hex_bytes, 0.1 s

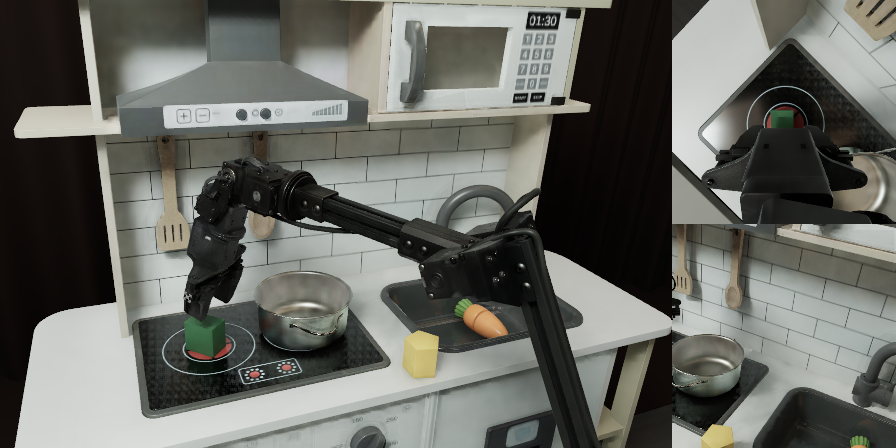R -132 326 567, -27 96 11, 40 1 92, 38. Camera 455, 1 38 93, 100 -3 0

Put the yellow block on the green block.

72283D76C80380C7FF000
